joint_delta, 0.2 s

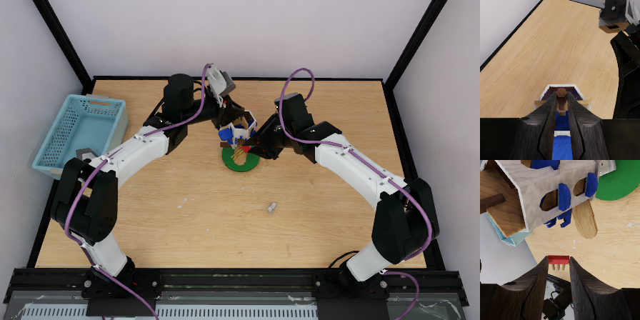R joints 30 92 71 -27 -12 71, 338 -36 192, 48 51 -72, -41 -59 -69, 23. L joints -26 100 72 15 38 8, 414 -8 252, 43 -88 -19, -90 -43 -1, 11. Camera -152 0 963, 50 -1 -87, 0 -100 1

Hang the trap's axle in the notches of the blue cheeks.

R500500500500500500477 L499501491513495500489
